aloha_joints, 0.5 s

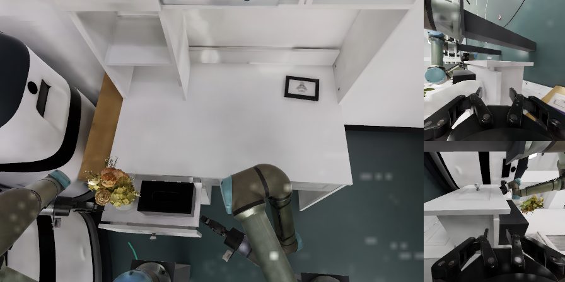R joints 115 1 125 -305 -53 90, 245 138 -49, 46 89 0, 0 0 100, 49. L joints 139 -53 111 -101 -127 64, 260 569 -39, 7 -84 -55, -1 55 -84, 70. Camera 121 41 1057, 39 7 -92, 7 -100 -5
[2.430, -0.927, 1.941, -1.765, -2.214, 1.121, 0.80, 2.007, 0.013, 2.174, -5.327, -0.925, 1.578, 0.56]

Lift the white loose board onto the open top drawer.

[2.411, -1.093, 1.950, -1.804, -2.140, 1.009, 0.80, 1.840, -0.070, 2.331, -5.398, -0.758, 1.576, 0.57]
